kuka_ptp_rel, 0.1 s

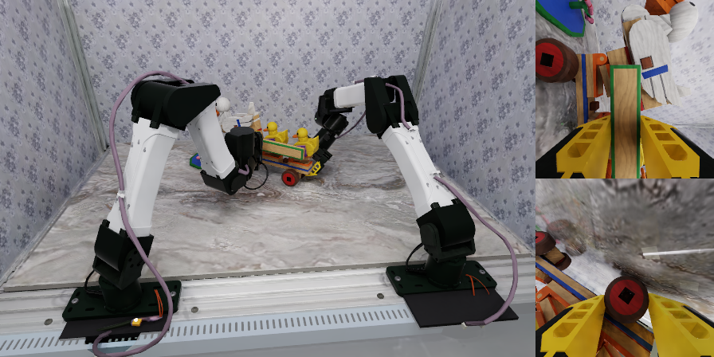R joints 11 147 126 -76 -42 34, 438 -101 35, -21 65 -73, -48 -72 -50, 51. L joints -39 121 49 69 -26 -91, 446 40 118, 98 -22 -3, 3 -2 100, 31. Camera -441 78 510, 86 -8 -50, -9 -100 0

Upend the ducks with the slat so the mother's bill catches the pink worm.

R: PTP_REL {A1 -0.05, A2 0.24, A3 0.38, A4 -0.35, A5 0.04, A6 0.02}
R: GRIP(10.5)
L: PTP_REL {A1 -0.06, A2 0.04, A3 0.08, A4 0.32, A5 -0.44, A6 -0.07}
L: GRIP(0.0)
